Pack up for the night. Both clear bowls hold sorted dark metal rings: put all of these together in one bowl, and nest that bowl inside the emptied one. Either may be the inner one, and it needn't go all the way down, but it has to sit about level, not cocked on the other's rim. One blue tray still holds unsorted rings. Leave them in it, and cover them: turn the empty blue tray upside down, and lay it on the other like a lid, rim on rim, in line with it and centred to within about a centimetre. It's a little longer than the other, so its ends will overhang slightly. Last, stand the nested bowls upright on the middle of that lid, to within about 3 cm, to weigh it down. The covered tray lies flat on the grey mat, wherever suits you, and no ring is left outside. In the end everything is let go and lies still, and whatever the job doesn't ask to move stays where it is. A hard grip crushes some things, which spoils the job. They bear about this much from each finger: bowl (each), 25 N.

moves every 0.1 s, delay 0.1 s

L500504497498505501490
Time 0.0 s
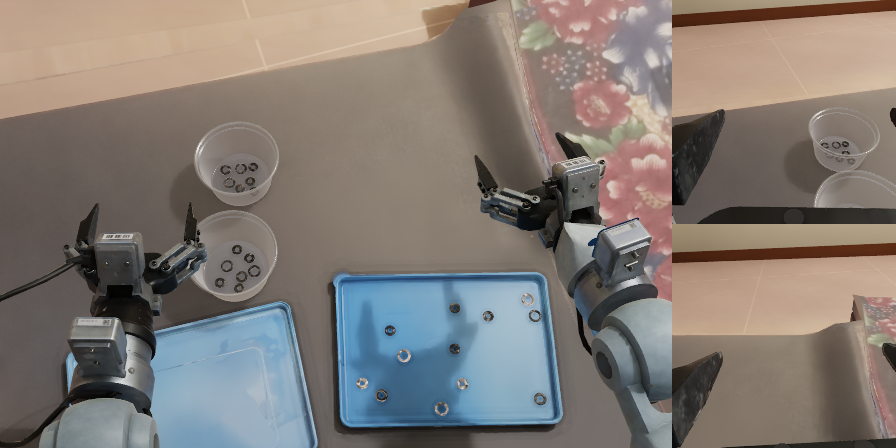C564 R549702377471526592596500529102e600694222 L445700356496525597600500504102e451695194

L499509495497510502490
L493518490494518505482
L493526486492525507487e428472499
L487529484491527509481e424466507
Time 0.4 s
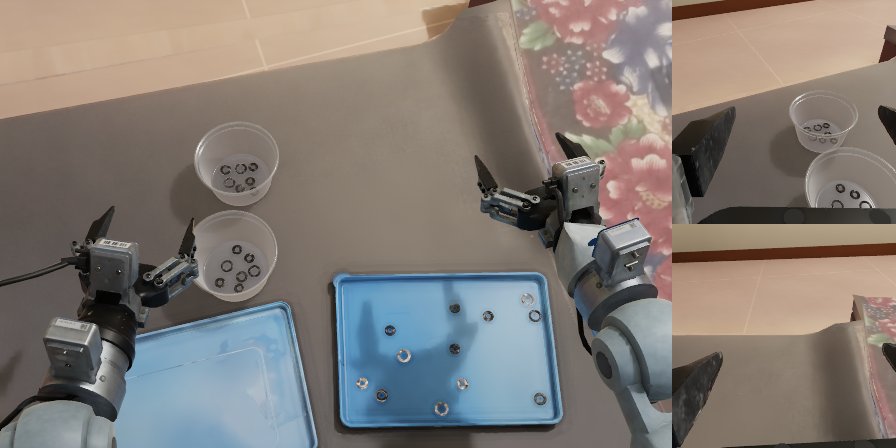C564 R549702377471526592596500529102e600694222 L447706352520532593597504478084e436689194

L489531485490528509487
L490531486491527508482
L491532486491527507487
L492535485490528507481
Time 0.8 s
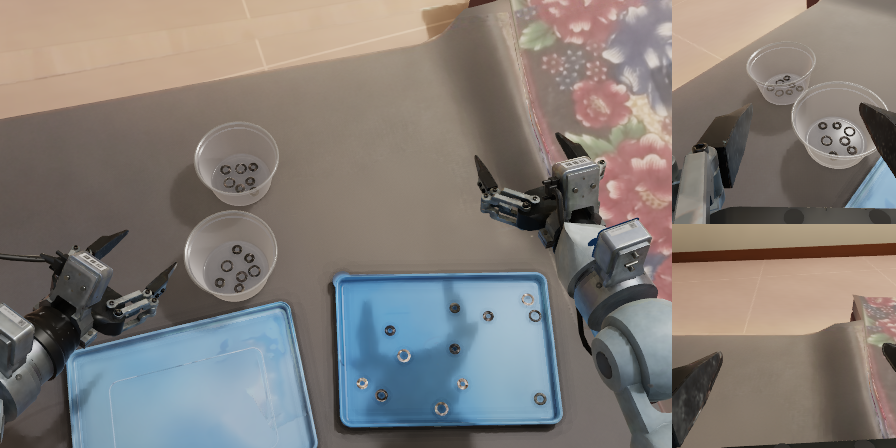C564 R549702377471526592596500529102e600694222 L445716345547545576582509443067e414678200

L490534487490527508487
L492536488491527508482
L494538488491527507488
L496541490491524506482
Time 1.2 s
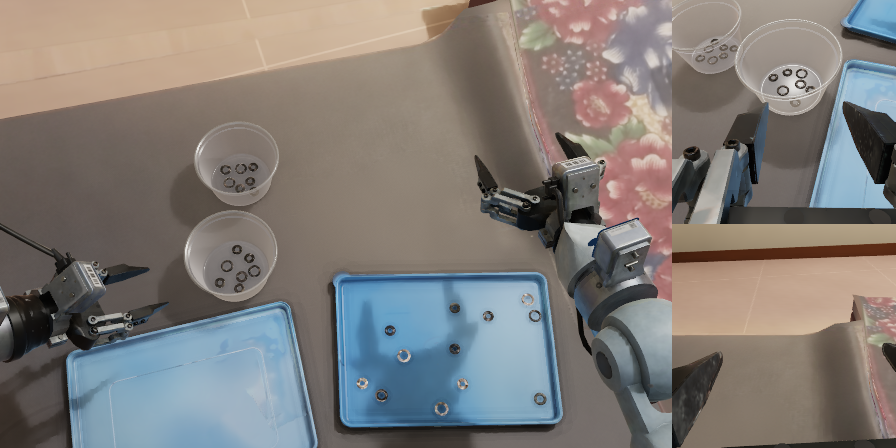C564 R549702377471526592596500529102e600694222 L444732337569561539546505411043e404672220

L499542493492521506487
L502534497495513504481
L502524501498505501487e500494522
L500513500499502500492e495492509
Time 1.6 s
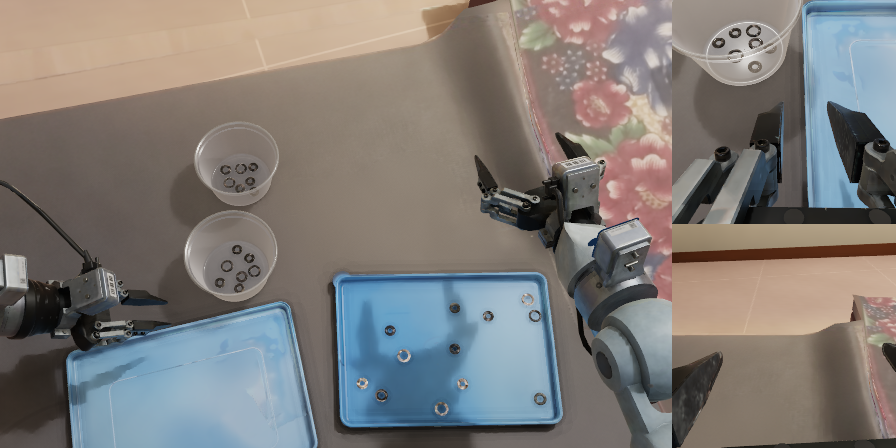C564 R549702377471526592596500529102e600694222 L445744336572566521527501404026e406672235

L497507498
L498500500
hold
hold
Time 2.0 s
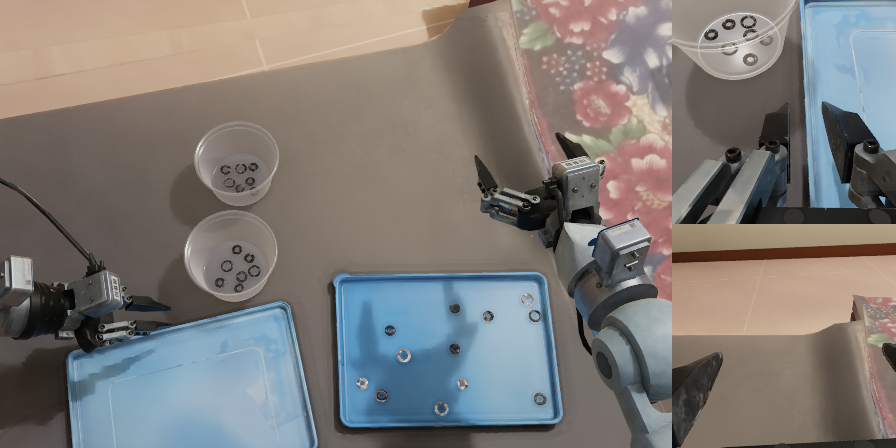C564 R549702377471526592596500529102e600694222 L445746335572567520526500404021e405670237

hold
hold
L504508500
L508516500
L509521500
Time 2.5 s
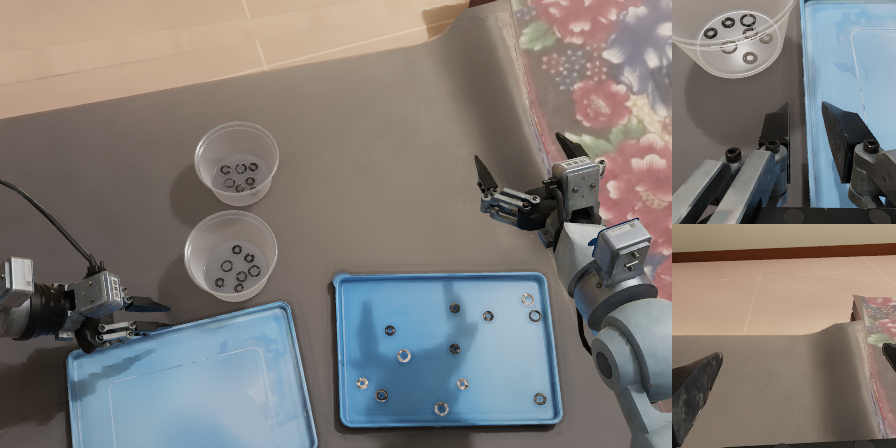C564 R549702377471526592596500529102e601694222 L446748336572567520526500403021e405670238

Re513496504 L507521499e502501503
Re515495504 L503515499e498497503
L500510499
L498504501500499501479
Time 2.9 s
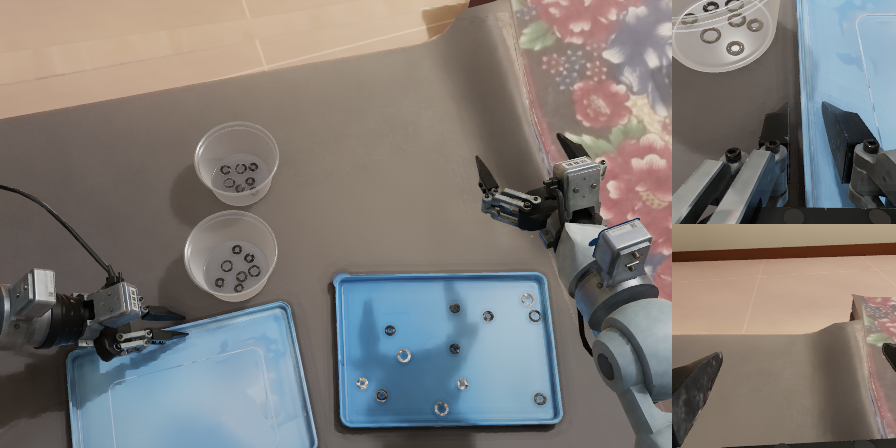C564 R549702377472526592596500530102e603694223 L448755335572567519526500403021e406671239

L499502501500499500479
L500501500500499500487
hold
hold
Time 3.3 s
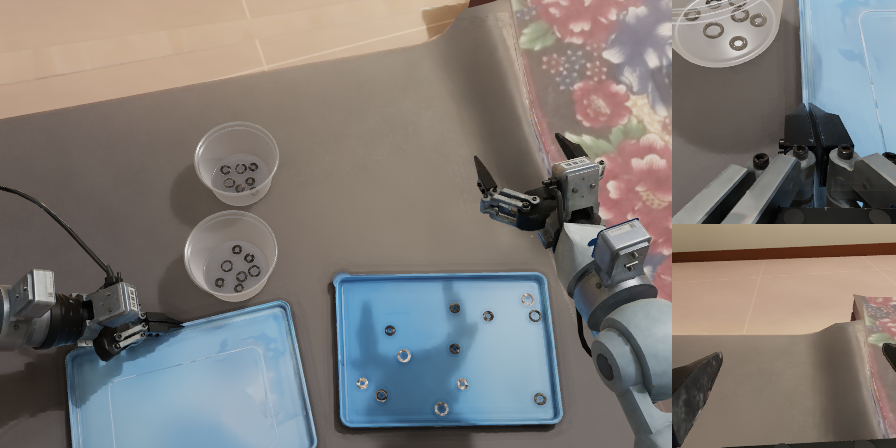C564 R549702377471526592596501530102e603694223 L448755335572567520527500404002e406671239

hold
R500499493500499504492 L501493497
R499499485500497508492 L501485494
R499499470500495514486e512487470 L504464490502496497498
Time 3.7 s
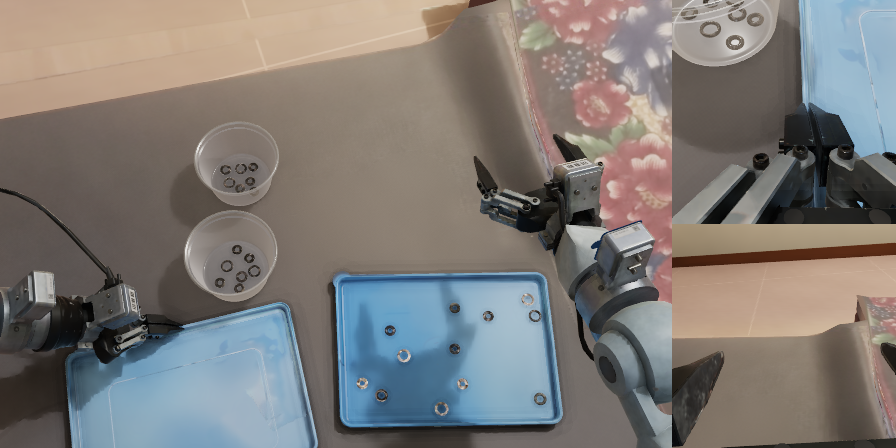C564 R548702374468524591595506532096e605692219 L448753333571567520527499404002e404669234

R498498459499493519491e513482460 L507448488504493494498
R496501453499492520486 L511440488506489491498e474474449
R495500453499492521491 L515437492508485489498e478472447
R492502453499492521487 L518442495508482487498
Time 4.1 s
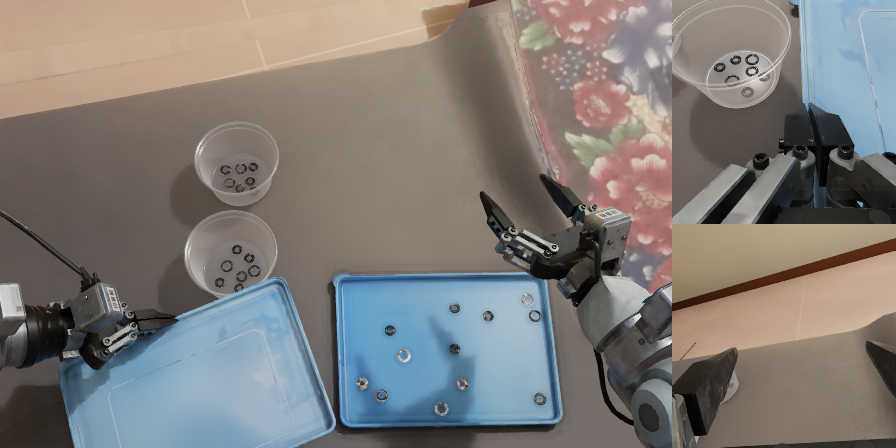C564 R544699356451512586584534543081e608686205 L450730331573556538545502411002e397662218

R490502455499493521491 L522446500508480485498
R486504456498493521487 L525454506509478484498
R483504456498493521491e503484479 L527459511509478484498
R477504458498492520487e504487485 L531467514509478482498
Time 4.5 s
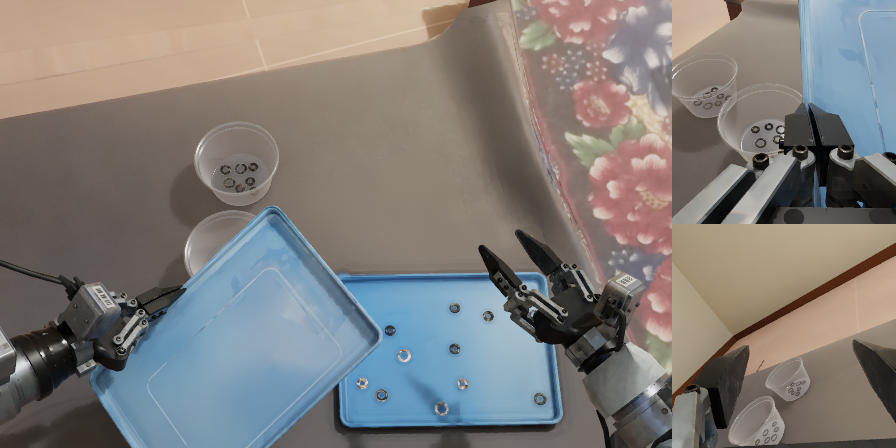C564 R539696339441495581564558551066e607680194 L458712335565534568572500431002e398660201

R471507458498491519491 L533470518510477482498
R467504464499493519486 L533480518510477482498
R464504469498494518490 L534485518510477482498
R470502484498495512486e501505507 L526494511507484487498
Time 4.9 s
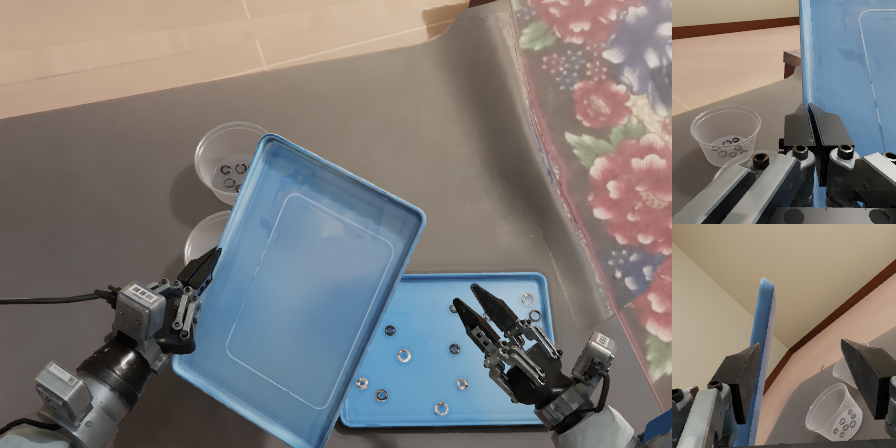C564 R527696323436479574540573555051e606678191 L469704345542509590590489459002e412673193

R478501496499497506491e509505513 L520498505504490491498
R488500501500499502494 L506498504502495496498e520513496
R495501500 L504499500
L498498501
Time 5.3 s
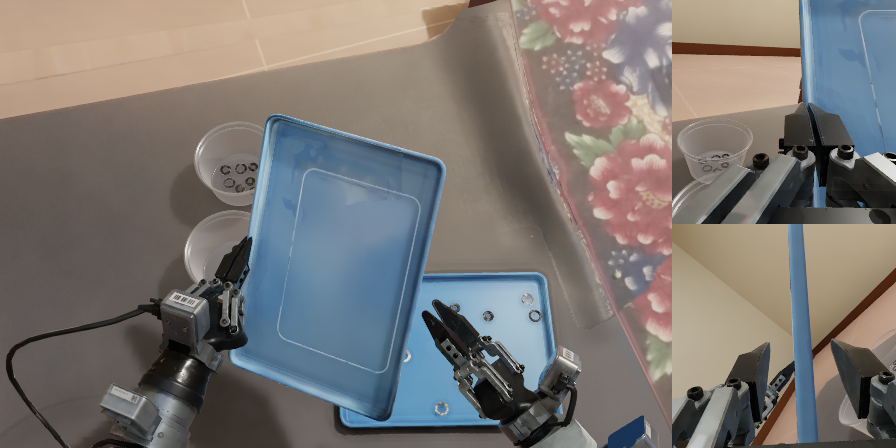C564 R521696322435477572535575556042e606680193 L475704346535503593592483466002e423682190

L499498501
L500498501
L500497501
L500498501
L500498501
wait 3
R491497510
R483494520
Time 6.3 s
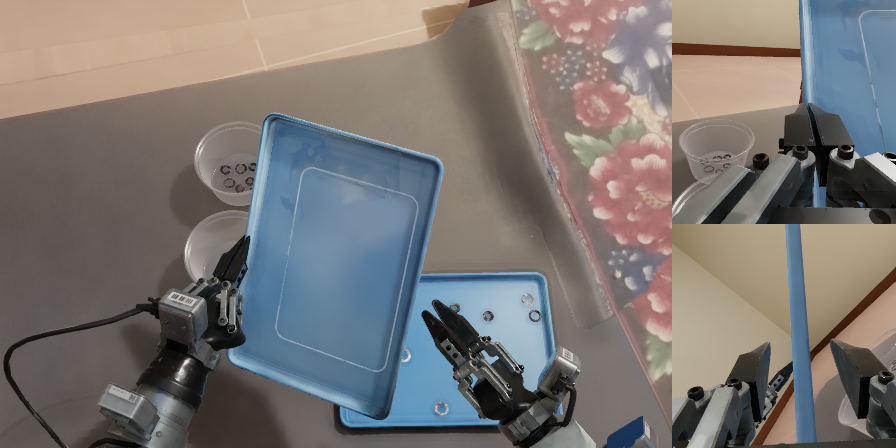C564 R521697323436477573535576555042e605680193 L475704346535503594592483466002e423682190

R482491519
R487494513e507508519
R493498506500500500460e511503513
R497499501501499500460
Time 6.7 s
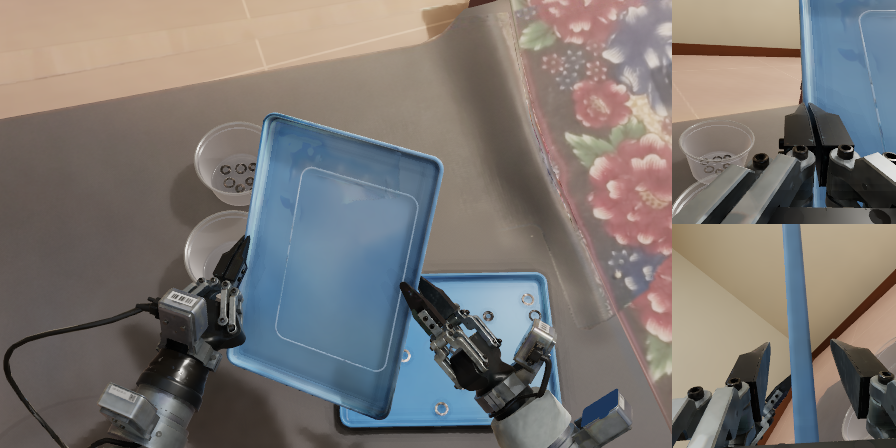C564 R515694330436477573535576555030e604684199 L475704346535503594592483466002e423682190

R499500499500499500470
R500500499500499500487
R500500499500500500487
R500500499500500500487
L499500500500500500520
L500500500500500500520
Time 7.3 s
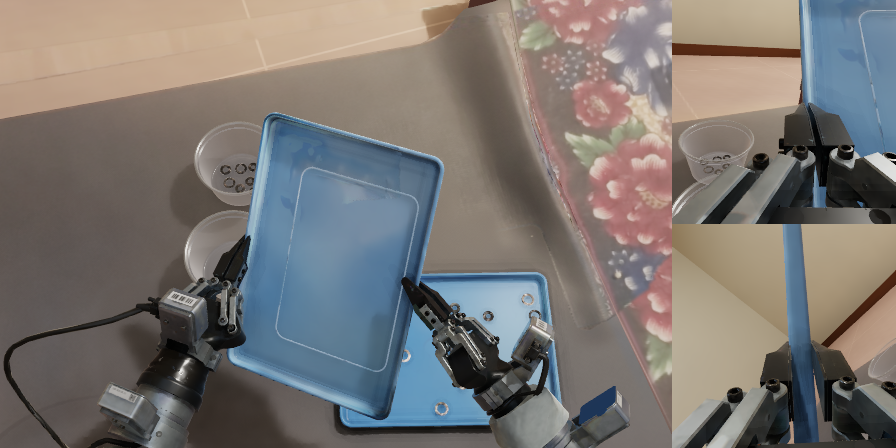C564 R515694330436476573535576555014e605684200 L475704346535503594592483466003e423682190

L500500500500500500517
L500501499500500500506
hold
hold
